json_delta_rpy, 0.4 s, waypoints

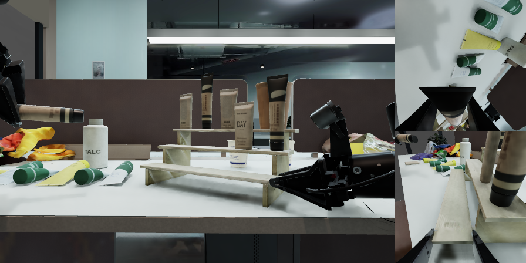R 317 -134 39, 54 83 -17, 84 -55 -1, 49. L 313 284 142, 59 -9 -80, 77 35 53, 34. Camera -38 -5 116, 100 2 0, 2 -100 0

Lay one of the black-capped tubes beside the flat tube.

{"right": {"rotation": {"roll": 0.0, "pitch": 0.1, "yaw": 0.0}, "grip": 0.47}, "left": {"position": {"x": 1.4, "y": 38.9, "z": -25.8}, "rotation": {"roll": -8.4, "pitch": 7.3, "yaw": 15.5}, "grip": 0.31}}
